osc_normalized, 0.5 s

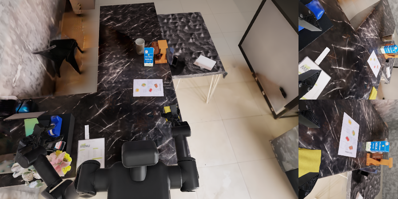R 594 -230 162, 82 12 -56, 16 -99 2, 103. L 373 554 285, 62 -42 -67, -63 -77 -9, 92. Camera -133 -30 1499, 52 -3 -85, -4 -100 1

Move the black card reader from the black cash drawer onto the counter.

[0.000, 0.000, 0.000, 0.000, 0.000, 0.000, -1.00, -0.084, 0.134, -0.046, 0.345, 0.159, -0.384, -0.78]
